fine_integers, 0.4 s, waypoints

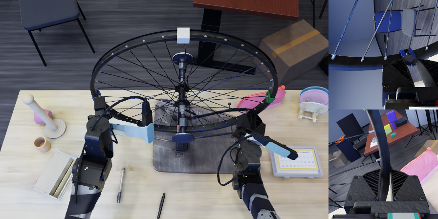R 463 -286 260, 96 -28 1, -25 -88 -40, 18. L 437 231 378, 94 20 -26, -26 -2 -96, 28. Camera 7 1 1117, 48 3 -88, 2 -100 -3
46345,-28551,25993,-20164,7318,-21681,1796,43695,23104,37773,-14837,12464,-9091,2845

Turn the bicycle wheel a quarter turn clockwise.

46049,-28621,26281,-20077,7383,-21838,1400,42895,23223,40444,-12409,9813,-11148,2215
